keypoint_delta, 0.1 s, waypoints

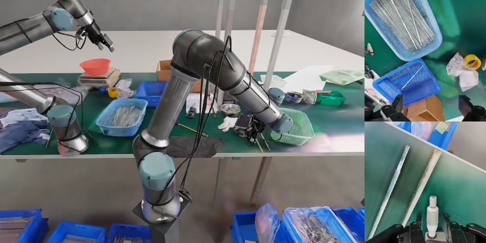R 380 681 859, -11 97 24, -90 1 -44, 34. L -423 280 1147, 28 87 40, -83 2 55, 87. Camera 706, 0 56 83, 100 0 0

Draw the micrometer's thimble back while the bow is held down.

R500503500502501502495501497
